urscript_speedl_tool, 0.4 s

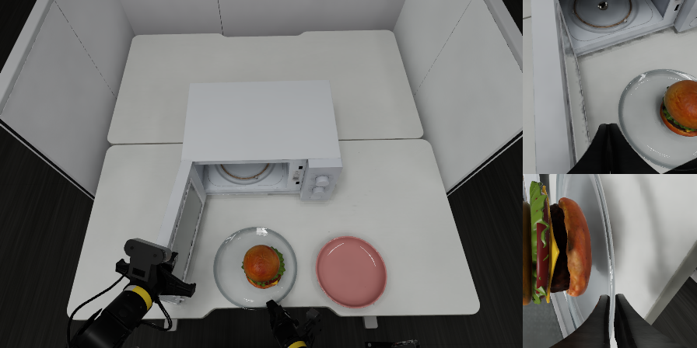R 13 952 84, -42 47 78, 15 88 -46, 4. L -205 694 157, 21 71 67, 95 0 -30, 0. Camera 995, -2 89 46, 100 2 0

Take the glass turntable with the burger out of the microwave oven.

speedl(in_tool([0.004, 0.030, 0.014, 0.02, 0.00, 0.00]), a=5) # right
rq_move(255) # right
speedl(in_tool([0.000, 0.000, 0.000, 0.00, 0.00, 0.00]), a=5) # left
rq_move(255) # left
